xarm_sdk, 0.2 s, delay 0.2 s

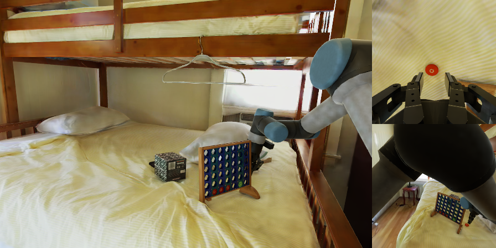R 691 -315 75, 19 4 -98, -96 23 -18, 35. Camera 187 589 484, 70 -69 -19, -69 -72 3
arm.set_servo_cartesian([690.7, -315.1, 74.9, -169.7, 5.0, -102.7])
arm.set_gripper_position(355)

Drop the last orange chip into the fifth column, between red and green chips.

arm.set_servo_cartesian([695.8, -307.9, 54.9, -172.6, 7.1, -106.6])
